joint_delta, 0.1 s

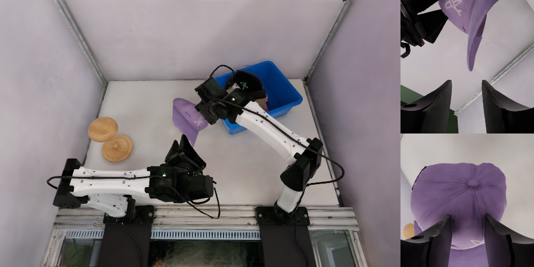R joints 47 100 106 -59 21 84, 328 4 277, 64 16 -75, -49 -68 -56, 35. L joints -89 77 68 -59 -70 69, 176 77 317, 94 -11 -32, -15 72 -68, 37. Camera -177 -7 965, 51 3 -86, 1 -100 -3

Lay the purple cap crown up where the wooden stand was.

R500500500500500500465 L558479447637530621498
